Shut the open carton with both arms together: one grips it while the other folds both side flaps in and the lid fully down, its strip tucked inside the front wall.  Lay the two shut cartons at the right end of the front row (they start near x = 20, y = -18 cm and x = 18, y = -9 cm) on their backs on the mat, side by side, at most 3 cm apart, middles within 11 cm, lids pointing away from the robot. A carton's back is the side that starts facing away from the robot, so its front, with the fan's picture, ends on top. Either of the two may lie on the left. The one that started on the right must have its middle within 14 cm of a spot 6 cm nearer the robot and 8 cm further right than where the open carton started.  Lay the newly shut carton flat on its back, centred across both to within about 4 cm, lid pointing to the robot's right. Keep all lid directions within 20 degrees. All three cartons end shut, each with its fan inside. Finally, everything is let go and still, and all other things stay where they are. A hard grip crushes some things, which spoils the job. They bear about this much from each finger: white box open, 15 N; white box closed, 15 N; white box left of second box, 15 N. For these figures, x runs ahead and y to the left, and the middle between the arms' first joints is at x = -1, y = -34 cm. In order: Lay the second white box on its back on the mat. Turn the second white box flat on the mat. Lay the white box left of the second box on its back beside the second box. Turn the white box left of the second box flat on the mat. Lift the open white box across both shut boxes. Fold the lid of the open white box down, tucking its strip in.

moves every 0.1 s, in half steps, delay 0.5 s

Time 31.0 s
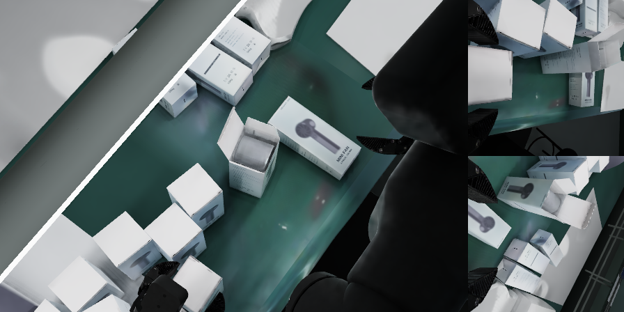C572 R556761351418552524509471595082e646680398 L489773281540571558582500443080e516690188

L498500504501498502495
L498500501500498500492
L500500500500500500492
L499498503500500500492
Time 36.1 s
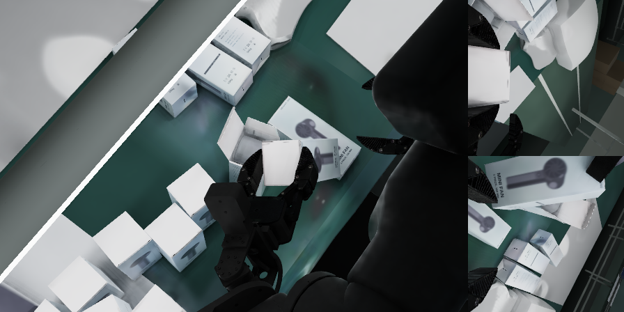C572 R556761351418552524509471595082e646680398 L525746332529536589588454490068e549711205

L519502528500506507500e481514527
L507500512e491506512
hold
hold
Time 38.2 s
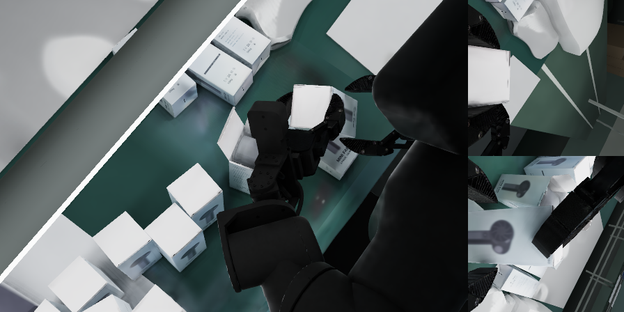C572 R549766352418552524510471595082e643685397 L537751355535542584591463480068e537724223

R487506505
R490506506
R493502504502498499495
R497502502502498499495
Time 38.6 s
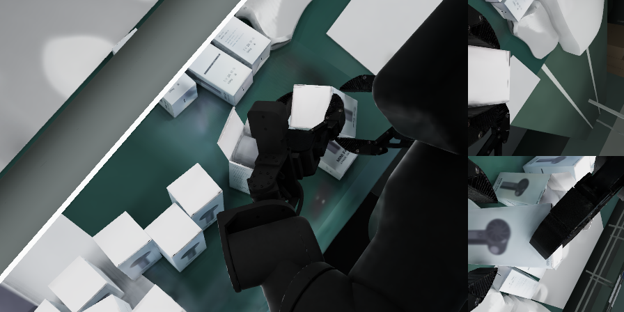C572 R547766353418552524510471595082e642687397 L537751355535542584591463480068e537724223

R498500501500500500495
R498498501500500500492
R498498501500500500492
R498498501500500500492
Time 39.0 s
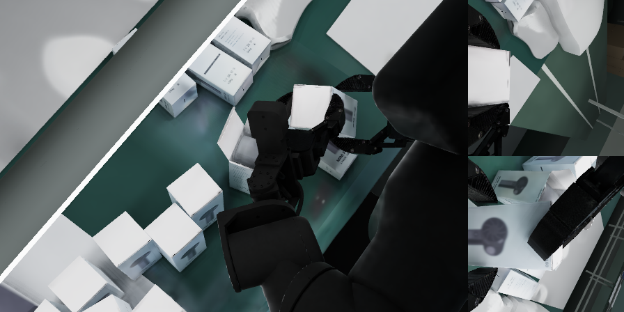C572 R545768353418552524509471595082e641688397 L537751355535542584591463480068e537724223

R498500501500500500492
R498498501500500500492
R498498501500500500492
R498500501500500500495
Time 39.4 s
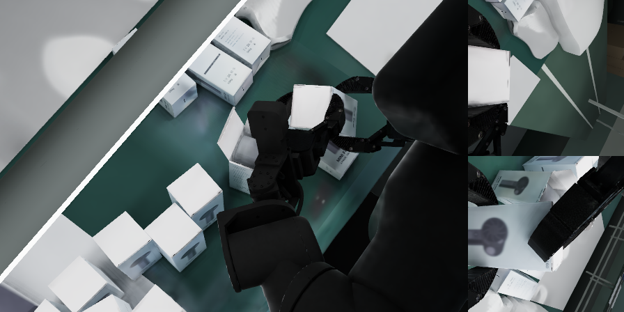C572 R545768353418552524509471595073e641688397 L537751355535542584591463480068e537724223

R500500500500500500506
hold
hold
hold
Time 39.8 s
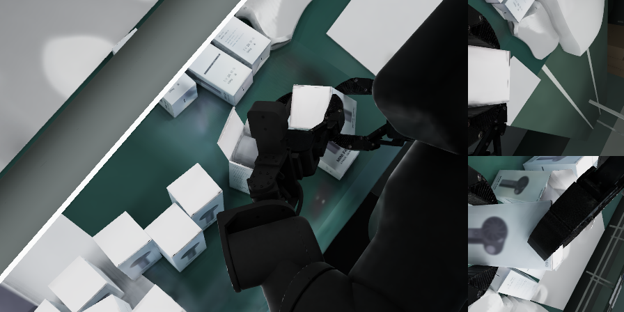C572 R545768354418553524509471595071e641688397 L537751355535542584591463480068e537724223

hold
L500500500499500498514
L500500500499500498514
L500500500500500500511
L497502499
L497502499
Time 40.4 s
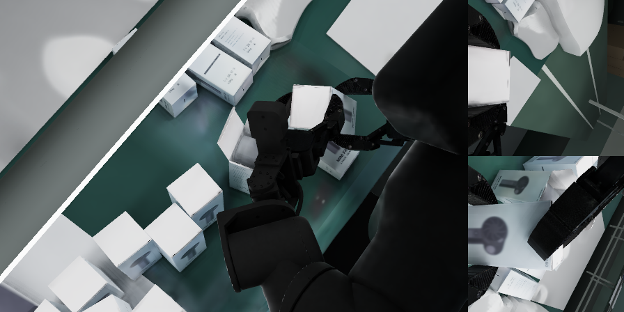C572 R545768354418553524509471595070e641688397 L537751355535542584591463480068e537724223

L497504499
L497504499
L480466481
L461428465
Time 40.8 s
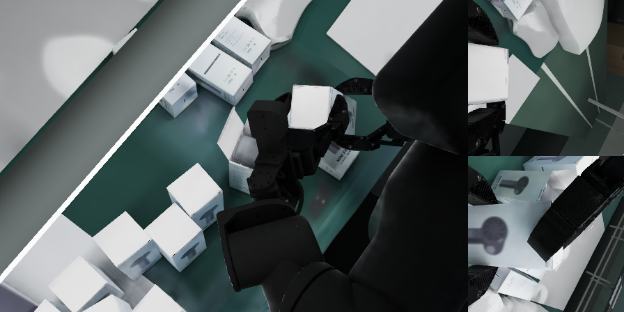C572 R545768354418553524509471595070e641688397 L537750355536541584590462480080e537724223

L449402460
L447404461
L465440479
L483476498
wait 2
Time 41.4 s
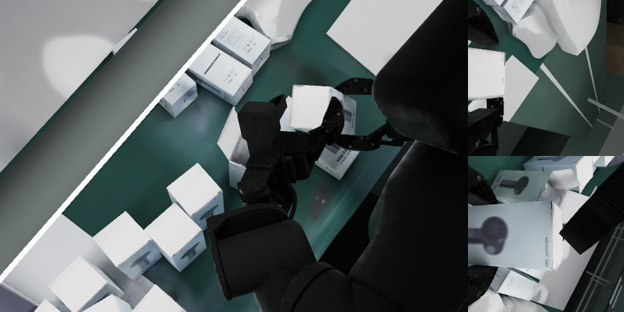C572 R545768354418553524509471595070e641688397 L533742350536542583590462480080e535723223

hold
hold
L496508493498504504500e490498494
L481528472493510516500e467488475
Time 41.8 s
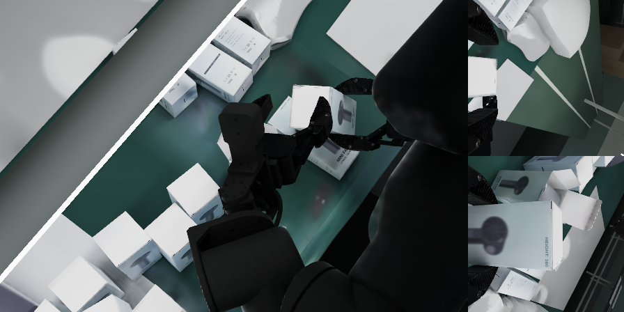C572 R545768354418553524509471595070e641688397 L528732347535542584591463480080e532723223

L459554445485518530500e440474452
L445568421479526540500e417458437
L432570406474532547500e405442432
L426566395471536549500e405432435
L425552398470536545500e415428445
L436538413474528536500e433436460
L456522444483518523500e458458476
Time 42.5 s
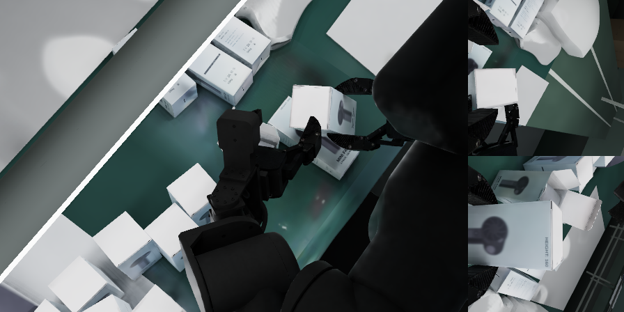C572 R545768354418553524509471595070e641688397 L521741337536556575593477472080e522719216

L482508476492508509500e483482491
L497502495
hold
hold
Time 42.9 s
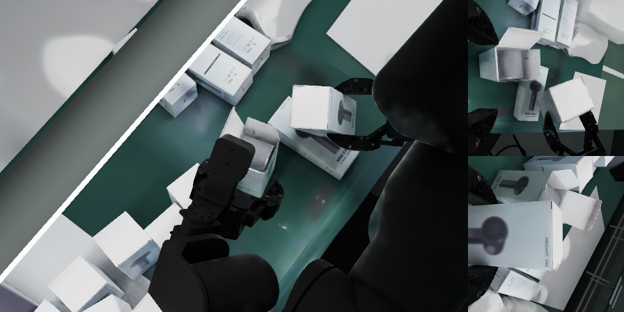C572 R545768354418553524509471595070e641688397 L506752317530579553588498453080e507708206

hold
hold
R509502516491506489500
R518506531484514477500
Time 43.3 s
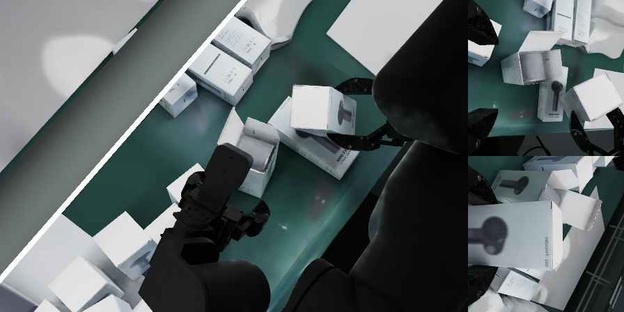C572 R545768354418553524509471595071e641687397 L504753314529582549586500449080e503704204

R517498541483516475500
R515496538482516476500
R516498539482516476500
R513498539482516476500
R514496540482516476500
R512496541484516477500
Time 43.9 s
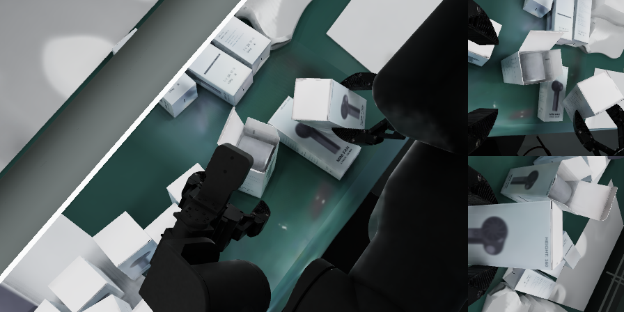C572 R549770357427564524512477597071e641683399 L504753314529582549586500450080e503704204

R513498543484516477500
R512498541482516476500
R512500544483516475500
R508504546486516476500
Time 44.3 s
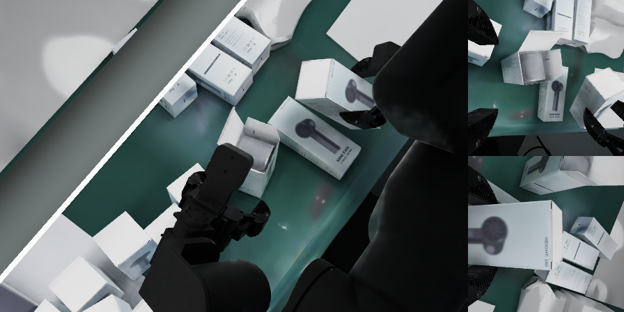C572 R555771365447582521522490597071e641674403 L504753314529582549586500449080e503704204

R501518534486516476500
R493534525484518477500
R486552508483518475500
R483564503485520474500
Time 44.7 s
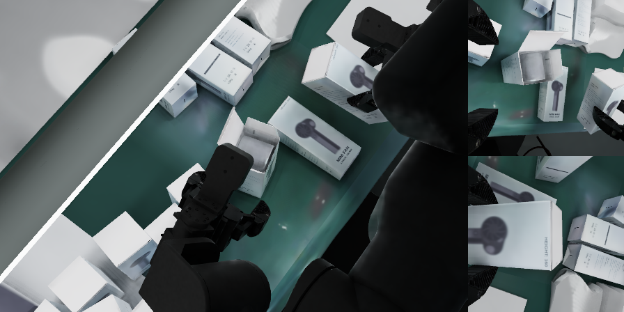C572 R559772371465592515531497595071e640669405 L504753314529582549586500449080e503704204

R480568493485520474500
R483566494485518474500
R488542495491510484500
R492536498493508488500
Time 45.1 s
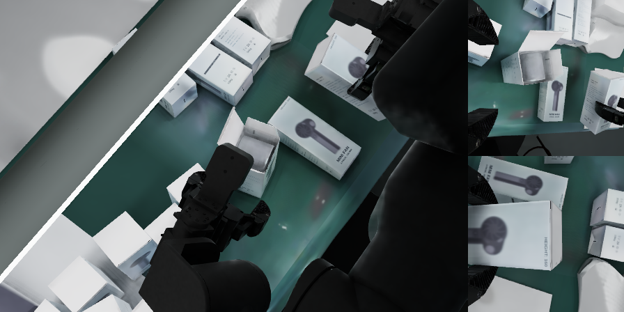C572 R561778376485599506543501590071e635673407 L504753314529582549586500449080e503704204

R494540494491510484500
R493542495492510486500
R495524499496506493500
R499518498
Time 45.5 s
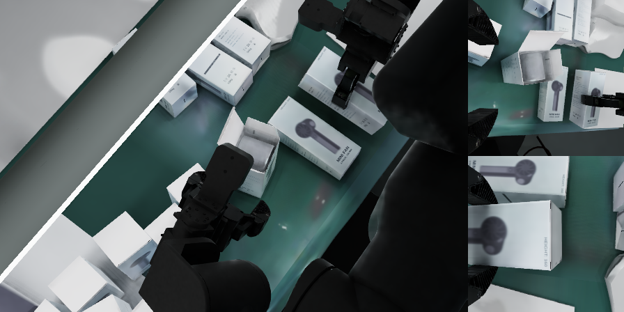C572 R559790375503600497554501584071e623687406 L504753314529582549586500449080e503704204

R500520496498502497500
R499520494
R499518494496500498500
R500514496
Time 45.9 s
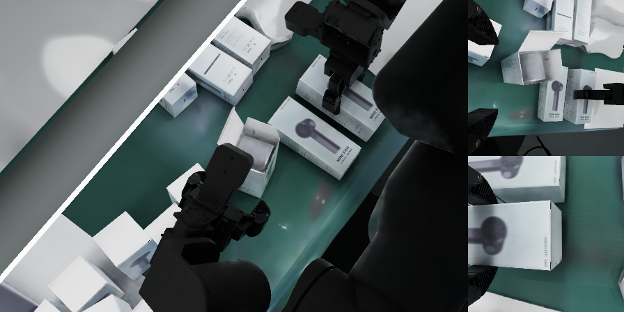C572 R557797374511599492559500581071e617692405 L504753314529582549586500449080e503704204

R499510498499502498500
R498510497
R498512497
R500514496
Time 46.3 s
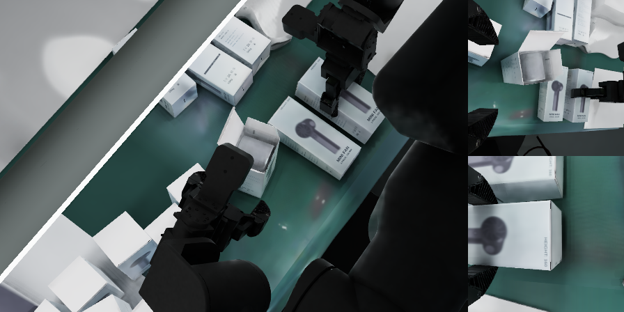C572 R557801374513599491560500580071e615694404 L504753314529582549586500449080e503704204

R500508496497500499514
R501504495497500499509
R500502496498500501507
hold
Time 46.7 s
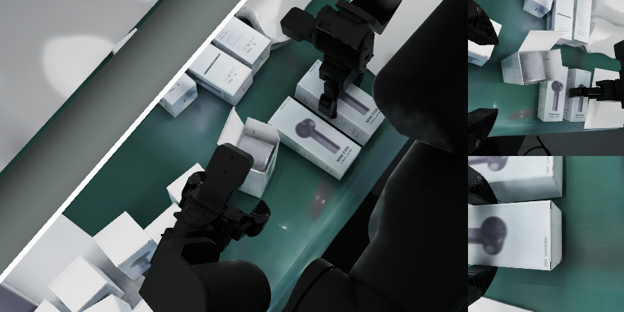C572 R557803374514599490561499579071e614696404 L504753314529582549586500449080e503704204

hold
hold
hold
hold
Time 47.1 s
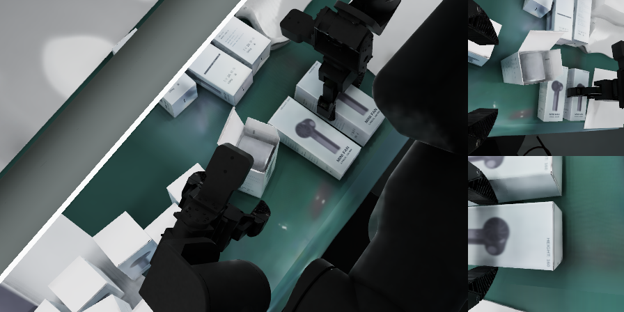C572 R557804374514599490561500579079e613696403 L504753314529582549586500449080e503704204

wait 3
R502458499
R502416499
R486432496509496516500
R473466490517494529500
R482484469516492532500
R484486468518492531500
R485486467517492529506
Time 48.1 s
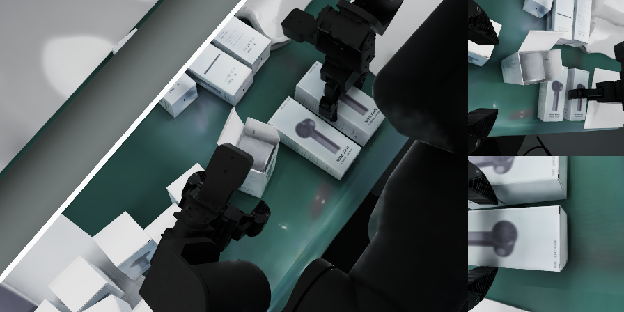C572 R558799372515598489561500579079e615695404 L504753314529582549586500449080e503704204

R488486463515492530506
R487488466515492530507
R491490464515492530505
R489490465515494530505
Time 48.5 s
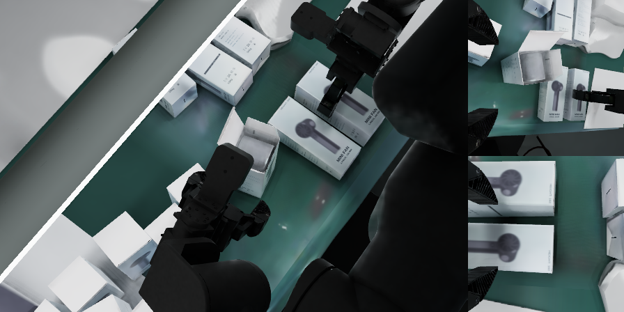C572 R553792371495600502557502582079e623690404 L504753314529582549586500449080e503704204

R490490462514494529500
R478492450514492529500
R469494439515492530500
R466498437515494526500
